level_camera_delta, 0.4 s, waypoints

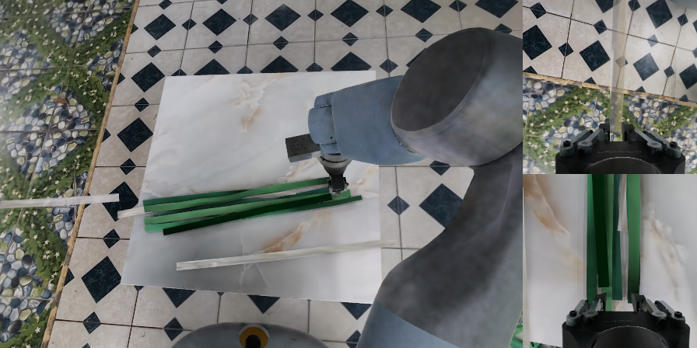R 34 853 328, 1 100 1, -10 -1 100, 36. L -909 686 247, -9 97 -24, 13 -22 -97, 17. Camera 869, -15 91 39, 99 16 0

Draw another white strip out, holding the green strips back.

R500502499499501501501 L530490590501500500496
